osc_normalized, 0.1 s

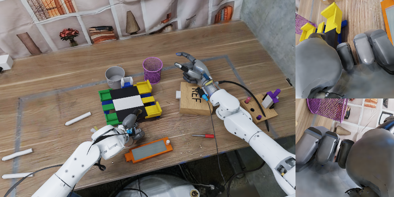R 658 -207 155, 46 88 14, -83 37 42, 94, tips -47 -117 228, -45 -227 228, -10 -145 131, 11 -149 125, 27 -153 115. L 501 -6 64, 57 -81 -17, -8 16 -98, 28, tips -28 146 235, -28 182 234, -4 146 139, 19 148 135, 33 153 123. Camera 48 86 875, 53 -15 -83, -27 -96 0

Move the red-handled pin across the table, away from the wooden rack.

[0.000, 0.000, 0.000, 0.000, 0.000, 0.000, -1.00, 0.000, 0.000, 0.000, 0.000, 0.000, 0.000, 0.000, 0.000, 0.000, 0.000, 0.000, 0.000, 0.000, 0.000, 0.000, -0.020, 0.013, -0.001, -0.007, -0.001, 0.005, 0.37, 0.000, 0.000, 0.000, 0.000, 0.000, 0.000, 0.000, 0.000, 0.000, 0.000, 0.000, 0.000, 0.000, 0.000, 0.000]
